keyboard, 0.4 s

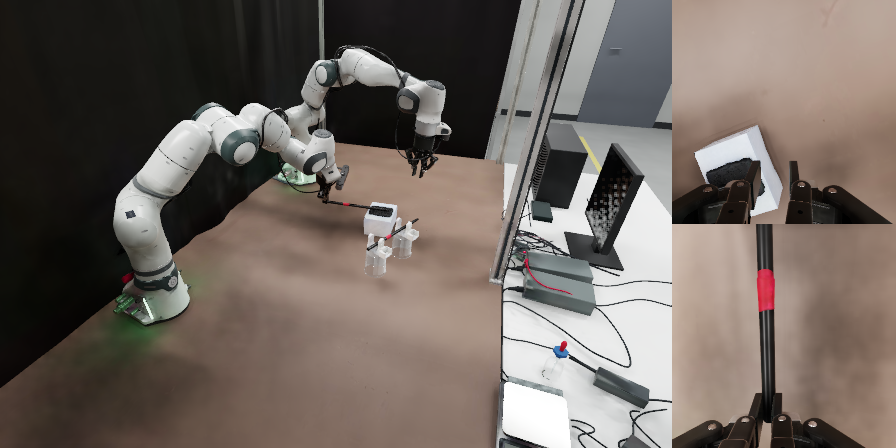R -46 756 1468, 0 95 32, -30 31 -90, 11. L 332 606 1407, -4 100 7, 77 8 -64, 27. Camera 854, 0 52 86, 100 0 0

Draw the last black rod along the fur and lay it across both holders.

R> a18 r2 w6 j1 x11 L> x1
